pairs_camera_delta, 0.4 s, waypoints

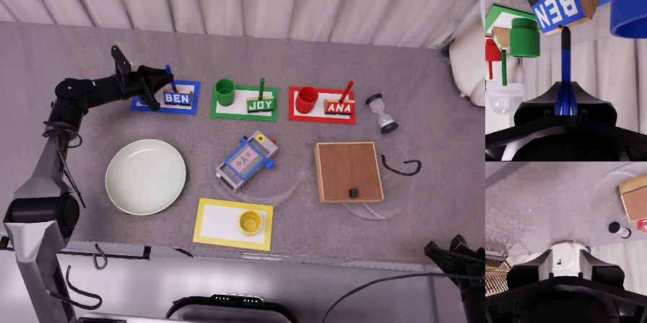R 403 156 554, 41 -38 83, -84 -50 19, 35. L -188 -212 772, 78 -36 52, -56 -78 30, 9. Camera 762, 1 -35 -94

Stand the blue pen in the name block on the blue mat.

R: position x=+0 y=+0 z=+0 grip=+1 | L: position x=+0 y=+2 z=+11 rotation rx=+0.6 ry=+0.3 rz=-0.4 grip=-9
